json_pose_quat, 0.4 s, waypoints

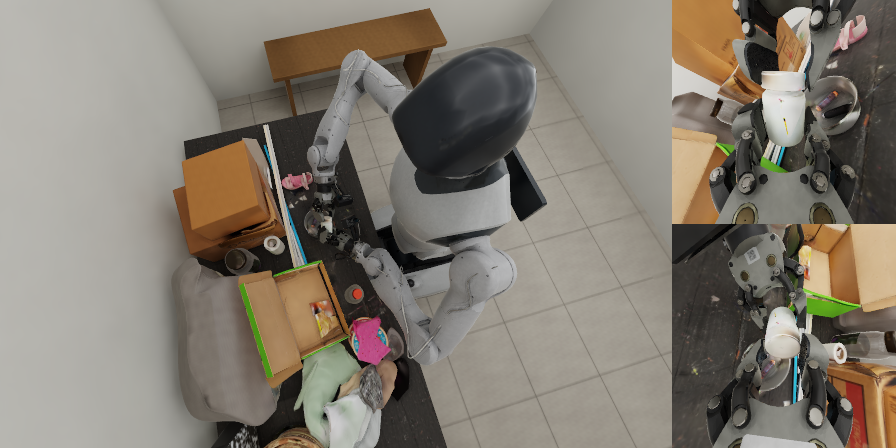R 324 -102 175, 18 80 -57, 87 15 48, 47. L 338 -69 147, 64 -75 -17, -63 -39 -68, 47. Camera 366 225 1170, -7 -29 -96, -97 26 0
{"right": {"position": [0.324, -0.102, 0.175], "rotation": [0.164, -0.491, -0.739, -0.432], "gripper": 0.047}, "left": {"position": [0.338, -0.069, 0.147], "rotation": [0.034, 0.528, -0.553, 0.644], "gripper": 0.047}}

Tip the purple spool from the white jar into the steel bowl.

{"right": {"position": [0.322, -0.100, 0.174], "rotation": [0.297, -0.706, -0.535, -0.356], "gripper": 0.003}, "left": {"position": [0.336, -0.070, 0.150], "rotation": [0.038, 0.525, -0.553, 0.646], "gripper": 0.004}}
